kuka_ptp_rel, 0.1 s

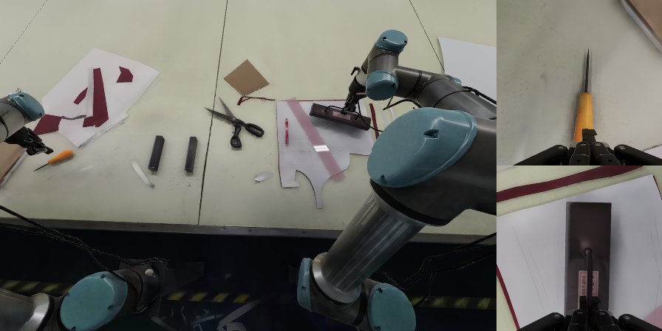R joints 74 -59 86 -117 -90 -89, 681 -403 93, 1 0 -100, -96 29 -1, 6. L joints 122 -62 93 -121 -90 85, 464 800 70, 0 0 -100, 79 61 0, 0. Camera 114 -17 782, 40 2 -92, 3 -100 0

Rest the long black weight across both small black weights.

R: PTP_REL {A1 2.56, A2 0.92, A3 -1.68, A4 0.81, A5 -0.01, A6 1.72}
R: GRIP(0.1)
